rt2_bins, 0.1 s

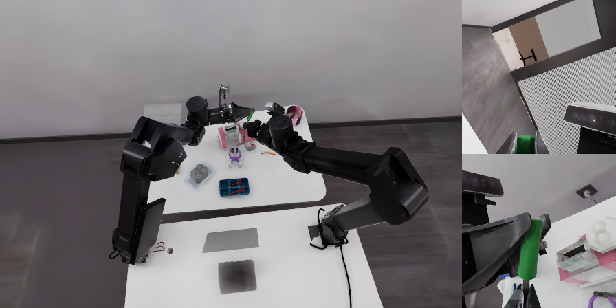R 355 -79 223, 77 48 -41, 3 -68 -73, 4. L 401 -94 236, 6 -100 5, -36 2 93, 12. Camera -115 12 931, 46 -3 -89, -10 -100 -2

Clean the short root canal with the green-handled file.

0 128 128 128 128 128 128 255 128 128 129 128 128 128 182
